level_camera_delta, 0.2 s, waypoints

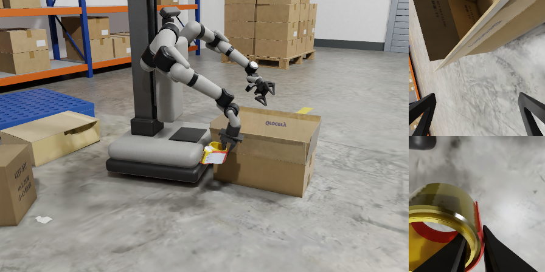R 93 627 1507, -25 97 5, 94 26 -23, 17. L 361 532 2059, 35 59 -72, -35 80 49, 89. Base. Camera 877, 0 34 94, 100 0 0

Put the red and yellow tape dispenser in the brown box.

R517451509502484505483 L500500500500500500501 B500500500
